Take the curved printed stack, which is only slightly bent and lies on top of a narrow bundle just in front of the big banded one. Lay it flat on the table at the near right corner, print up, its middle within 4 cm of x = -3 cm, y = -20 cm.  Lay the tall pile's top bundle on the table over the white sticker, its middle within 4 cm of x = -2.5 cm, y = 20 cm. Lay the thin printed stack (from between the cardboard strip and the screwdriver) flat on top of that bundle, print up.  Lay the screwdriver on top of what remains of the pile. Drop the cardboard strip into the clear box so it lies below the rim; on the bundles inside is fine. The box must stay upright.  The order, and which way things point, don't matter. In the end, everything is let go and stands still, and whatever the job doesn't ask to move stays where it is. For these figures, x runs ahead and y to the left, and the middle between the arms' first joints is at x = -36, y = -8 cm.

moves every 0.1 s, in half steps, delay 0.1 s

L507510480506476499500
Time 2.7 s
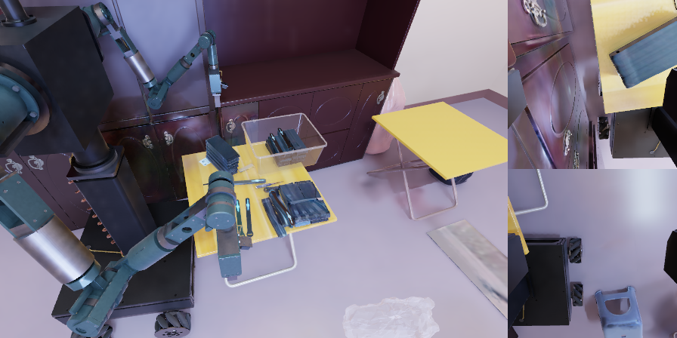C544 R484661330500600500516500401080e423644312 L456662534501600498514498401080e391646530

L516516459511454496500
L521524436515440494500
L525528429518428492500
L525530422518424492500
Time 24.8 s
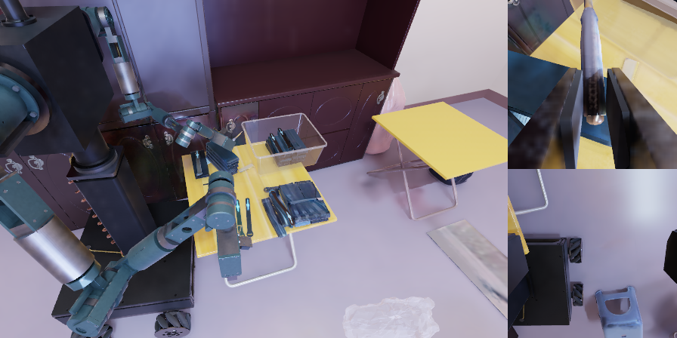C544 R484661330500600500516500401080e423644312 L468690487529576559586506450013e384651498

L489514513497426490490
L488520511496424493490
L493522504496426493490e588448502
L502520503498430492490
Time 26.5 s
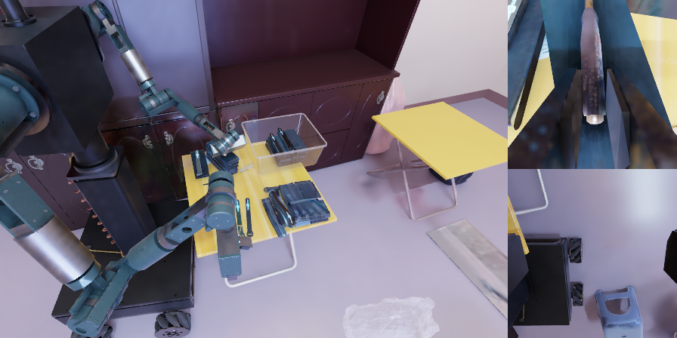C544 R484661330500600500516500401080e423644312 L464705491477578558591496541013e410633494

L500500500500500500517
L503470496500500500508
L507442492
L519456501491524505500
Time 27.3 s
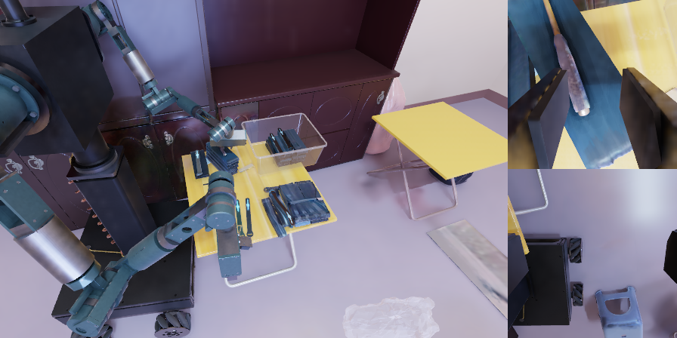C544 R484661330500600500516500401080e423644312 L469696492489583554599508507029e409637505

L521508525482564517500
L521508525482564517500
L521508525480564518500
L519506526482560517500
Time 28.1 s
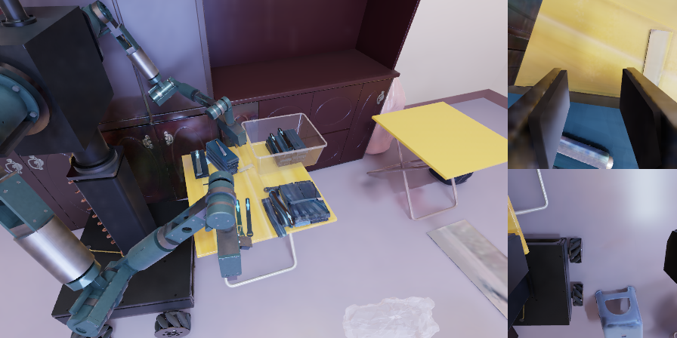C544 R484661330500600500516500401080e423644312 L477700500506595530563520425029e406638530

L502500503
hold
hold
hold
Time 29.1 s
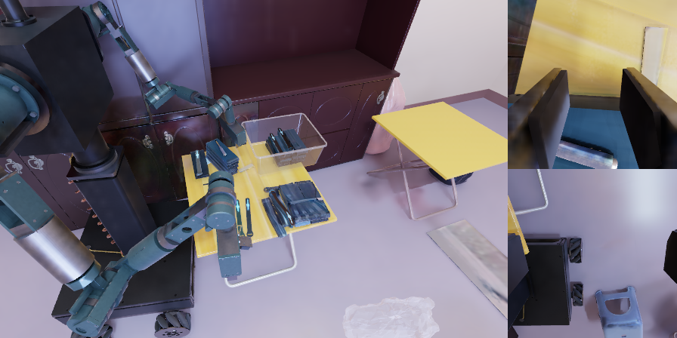C544 R484661330500600500516500401080e423644312 L478699500508595529559519422029e401643523

L495502503e461528421
L493504504e460524415
L491504505e482512467
L490506506e480510463
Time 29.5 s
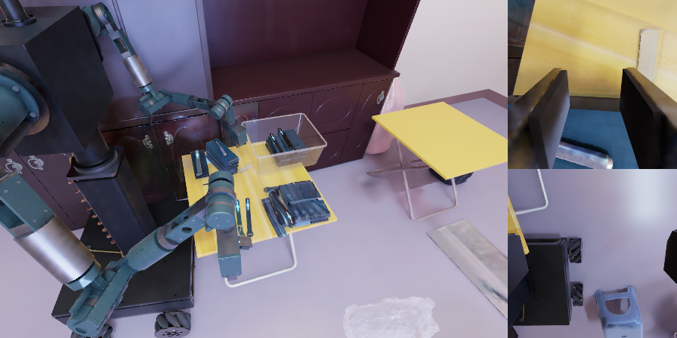C544 R484661330500600500516500401080e423644312 L477700499507596527560518422029e397646514

L499500514e490506485
L495502498e485506469
L500498509e496502497
L496502497e490504483
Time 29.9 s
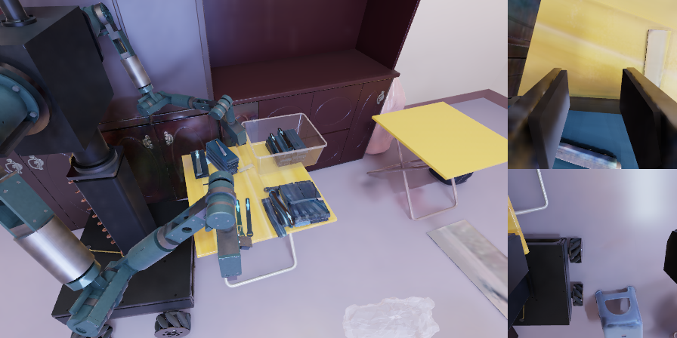C544 R484661330500600500516500401080e423644312 L477700499506596528559519422029e396646512

L502498508e501500506
L497502495e495502487
L504498507e502500508
L497502495e494502490
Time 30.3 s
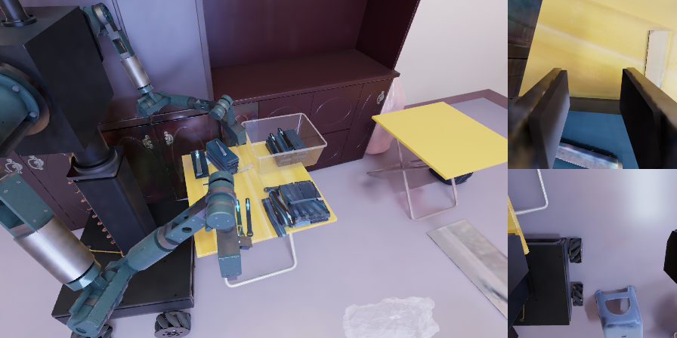C544 R484661330500600500516500401080e423644312 L477700501507595529560520422029e395647512

L502498508e501498511
L497502495e495502491
L502498503e503498510
L497502495e494502490
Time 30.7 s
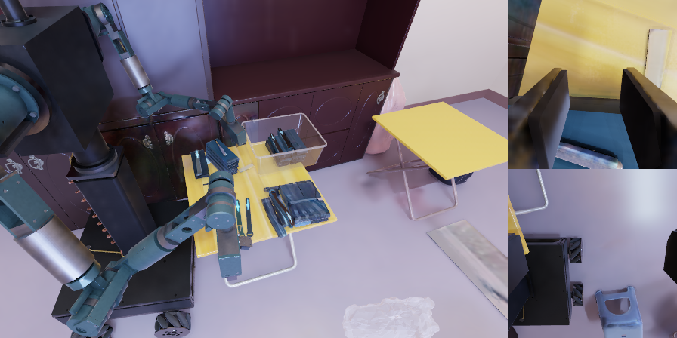C544 R484661330500600500516500401080e423644312 L477699500507595529560520422029e395647512

L502500508e501500511
L497502495e496502493
L503498505e503498510
L497502495e494502490
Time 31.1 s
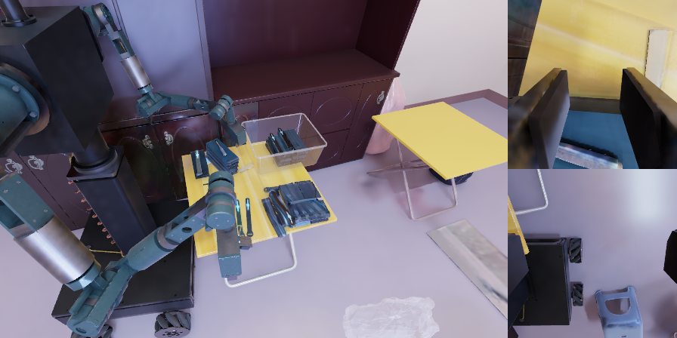C544 R484661330500600500516500401080e423644312 L477700500507595529560520422029e395647512

L501498506e501500511
L497502495e495502491
L503498505e501498511
L496502493e495502491
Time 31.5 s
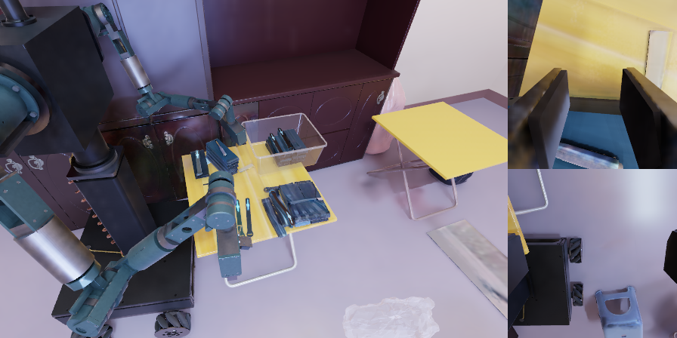C544 R484661330500600500516500401080e423644312 L477700501507595529560520422029e395647512

L501498506e501500511
L497502495e495502491
L503500505e503498510
L497502495e495502491
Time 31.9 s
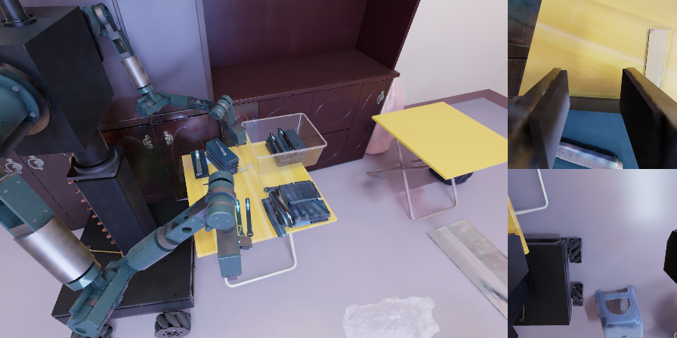C544 R484661330500600500516500401080e423644312 L477700501507595529560520422029e395647512

L502498508e501498511
L499502494e495502491
L502498503e503498510
L497502495e494502490
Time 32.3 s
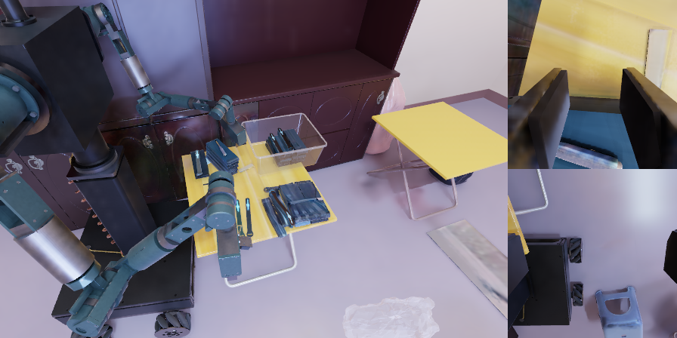C544 R484661330500600500516500401080e423644312 L477700500507595529560520422029e395647512

L501500506e501500511
L497502495e495502491
L504498507e503498510
L498502492e495502491
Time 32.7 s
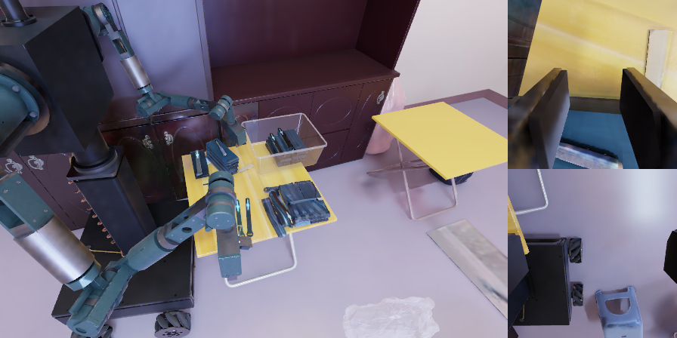C544 R484661330500600500516500401080e423644312 L477700501507595529560520422029e395647512

L501498506e501500511
L497502495e494502490
L503500505e503498510
L497502495e495502491
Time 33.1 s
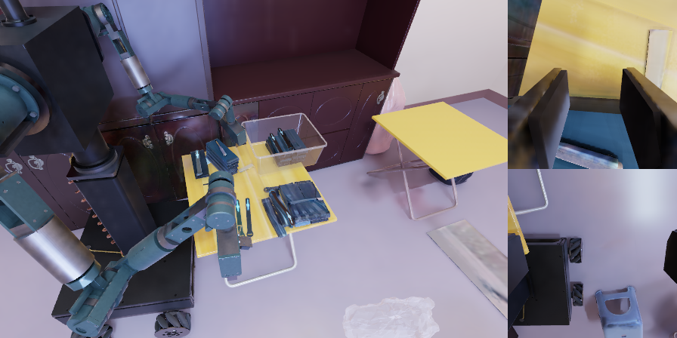C544 R484661330500600500516500401080e423644312 L477700500507595529560520422029e395647511

L501498506e501500511
L497502495e495502491
L503498505e504498511
L497502495e495502491
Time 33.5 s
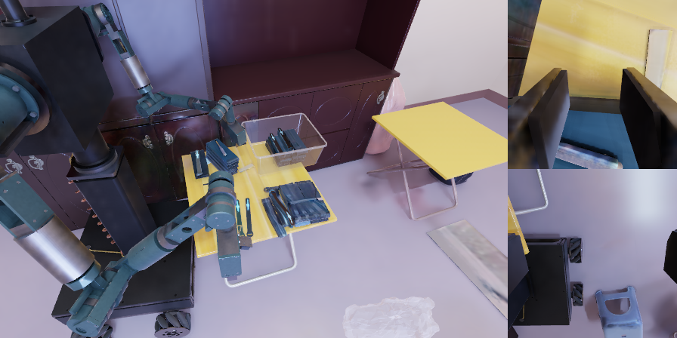C544 R484661330500600500516500401080e423644312 L477700500507595529560520422029e395647512

L502498508e501500511
L496502493e494502490
L503498505e503498510
L497502495e495502491
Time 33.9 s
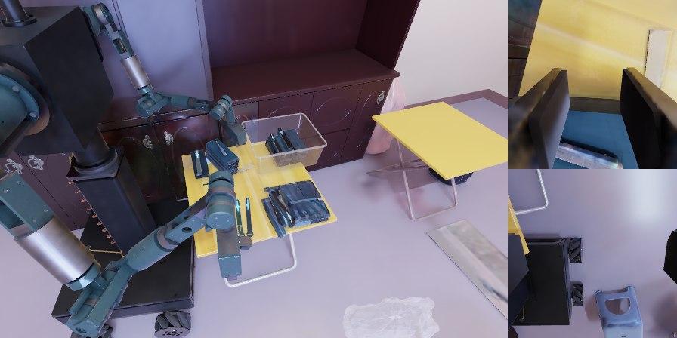C544 R484661330500600500516500401080e423644312 L477700500507595529560520422029e395647511

L502498508e502500512
L497502495e494502490
L503498505e503498510
L499502494e495502491
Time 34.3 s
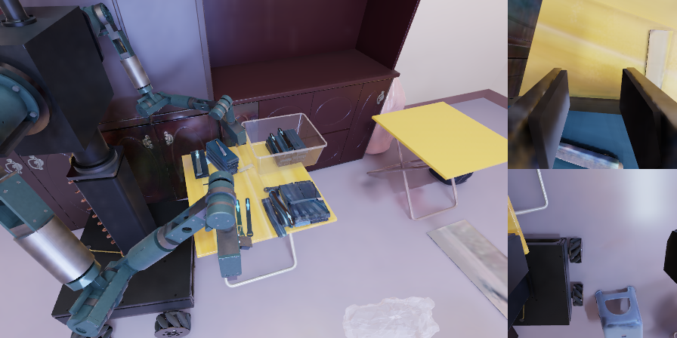C544 R484661330500600500516500401080e423644312 L477700501507595529560520422029e395647512

L501500506e501500511
L497502495e495502491
L503498505e503498510
L497502495
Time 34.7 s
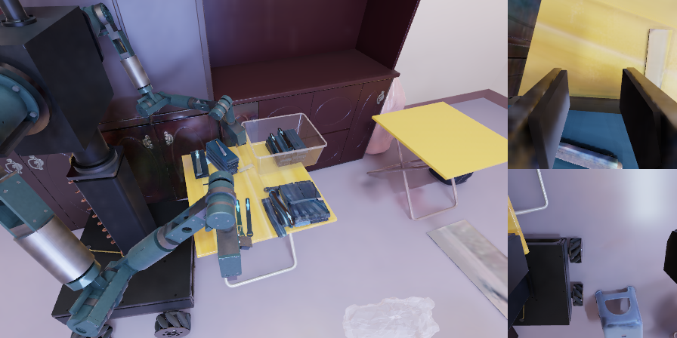C544 R484661330500600500516500401080e423644312 L477700500507595529560520422029e395647512

L500498504
hold
hold
hold
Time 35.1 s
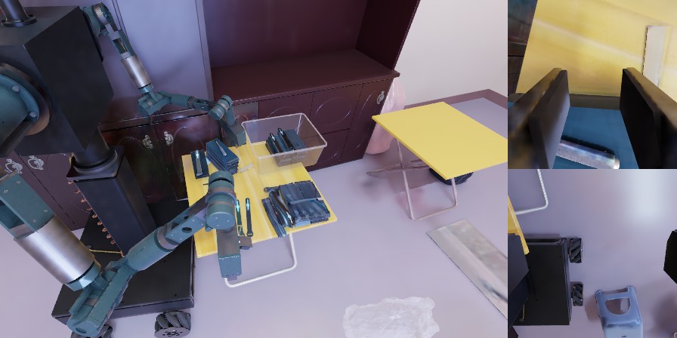C544 R484661330500600500516500401080e423644312 L477700500507595529560520422029e396646513

hold
hold
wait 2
L494520515485500497472
L489536529472500495472
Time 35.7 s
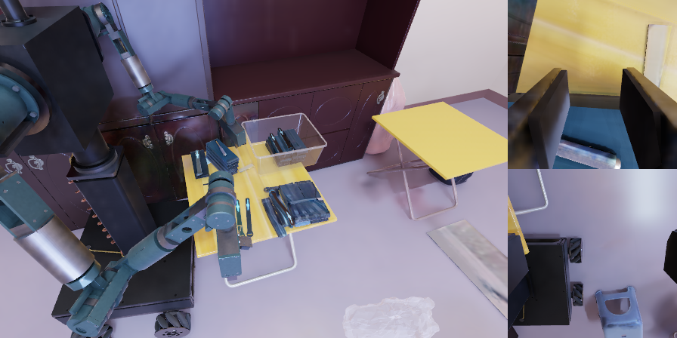C544 R484661330500600500516500401080e423644312 L478701500509597524559514421009e393647516

L483558544463498495492
L485574543453498494500e436522565
L498584522452498492500e448514551
L514586497456502490500
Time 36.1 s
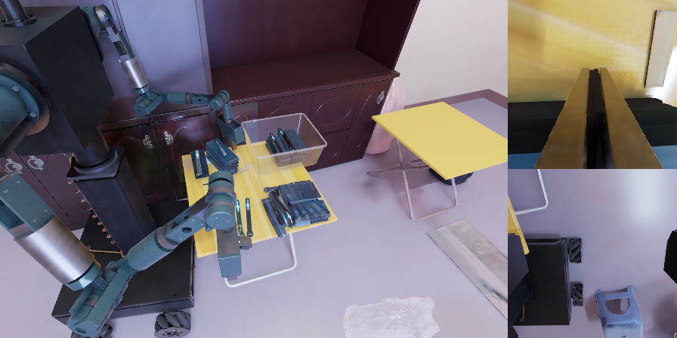C544 R484661330500600500516500401080e423644312 L476713507512599496560490421000e384651524

L525572466457504489500
L531558453459502488500
L528536452465502487500
L524516457472502486500
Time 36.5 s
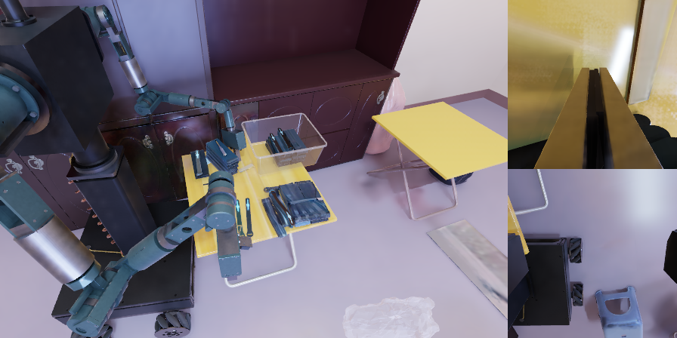C544 R484661330500600500516500401080e423644312 L481727499520592466555460427000e381652527

L519508464478500489500
L515506473483500491500
L511502478487500493500
L507502484490500494500
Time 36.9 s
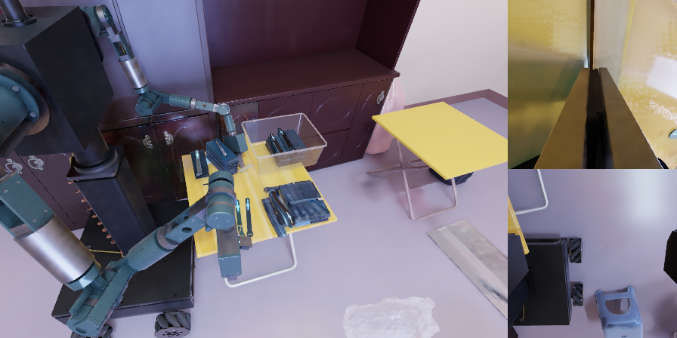C544 R484661330500600500516500401080e423644312 L485729491527583451551444434000e381652526

L507502487493502495500
L504504491494500497500
L503502494
L502502495497500499500
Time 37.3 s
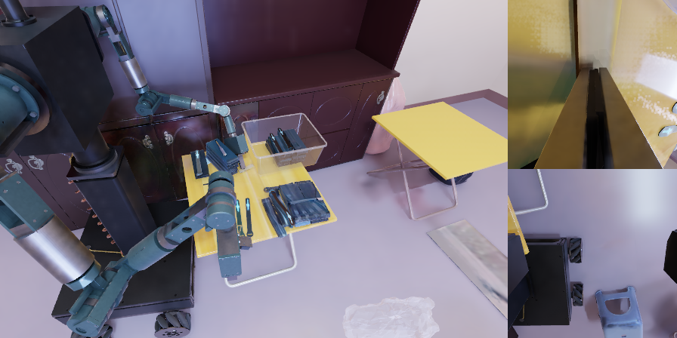C544 R484661330500600500516500401080e423644312 L486729489529580447549440437000e381652525

L502500495
L503500496497500499500
hold
hold
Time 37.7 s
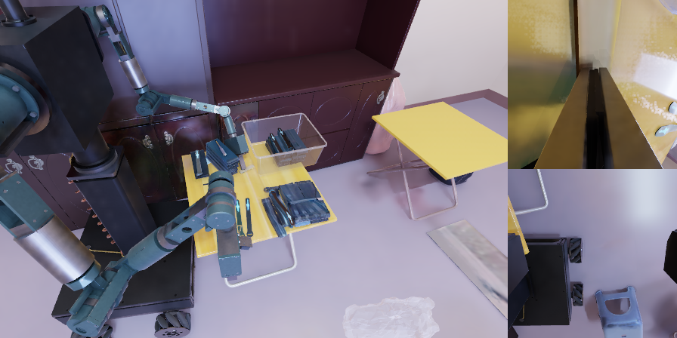C544 R484661330500600500516500401080e423644312 L487729488530578446548438438000e382652525

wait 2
L500494500
L500486500
L504490495500500496500
L510498490498498492500
